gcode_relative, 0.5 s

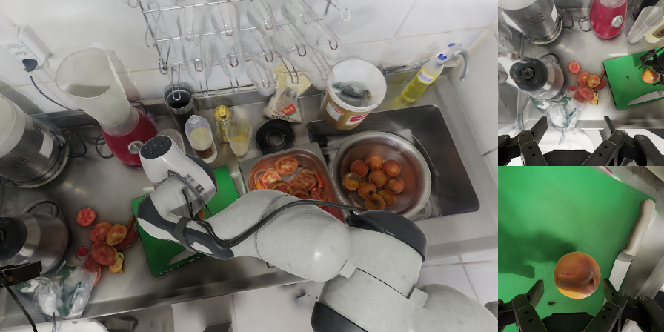R 431 252 284, -24 0 -97, -84 -50 20, 88. L 313 552 567, 26 -1 -97, 0 -100 1, 88. Camera 222 97 1207, 35 -5 -94, -16 -99 0

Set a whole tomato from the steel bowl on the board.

T1 G91 G1 X-9.6 Y-30.4 Z78.3
T2 G91 G1 X0.0 Y0.0 Z0.0 A0.0 B0.0 C0.0 S87.3
